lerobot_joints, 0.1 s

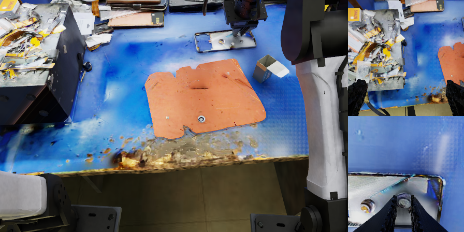R joints 11 145 128 -61 0 1, 530 -132 24, 21 3 -98, 16 -99 0, 19. L joints 12 76 100 -84 7 10, 275 273 318, 49 -1 -87, 0 -100 1, 94. Camera -82 -3 545, 53 6 -85, 6 -100 -3
{"right_j1.pos": 10.6, "right_j2.pos": 144.8, "right_j3.pos": 128.3, "right_j4.pos": -61.1, "right_j5.pos": 0.3, "right_j6.pos": 1.1, "right_grip.pos": 20, "left_j1.pos": 12.5, "left_j2.pos": 76.5, "left_j3.pos": 99.9, "left_j4.pos": -84.1, "left_j5.pos": 6.8, "left_j6.pos": 9.9, "left_grip.pos": 100}

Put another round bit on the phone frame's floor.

{"right_j1.pos": 10.7, "right_j2.pos": 145.2, "right_j3.pos": 127.6, "right_j4.pos": -60.1, "right_j5.pos": 0.4, "right_j6.pos": 1.2, "right_grip.pos": 15, "left_j1.pos": 12.5, "left_j2.pos": 76.5, "left_j3.pos": 99.9, "left_j4.pos": -84.1, "left_j5.pos": 6.8, "left_j6.pos": 9.9, "left_grip.pos": 100}
